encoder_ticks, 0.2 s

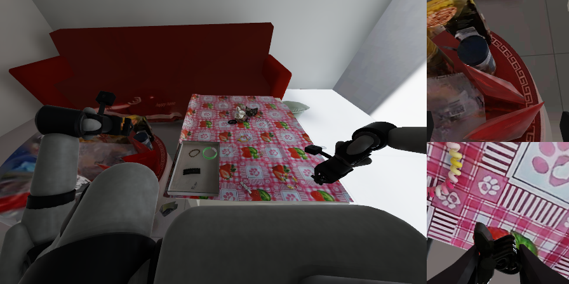R joints -59 89 -78 -115 70 55 -5, 309 -369 73, 1 0 -100, 39 -92 0, 28. L joints 13 47 51 -140 35 81 -24, 478 440 221, 75 11 -65, -2 -98 -19, 89. Torso joints 284. Base. Camera 64 58 544, 70 0 -72, -1 -100 0
1377,3057,1166,736,2843,2678,1991,28,2192,2586,2628,460,2446,2969,1771,89,284,0,0,2048

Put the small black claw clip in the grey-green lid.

1377,3059,1165,735,2843,2679,1989,22,2192,2586,2628,460,2446,2969,1771,89,284,0,0,2048
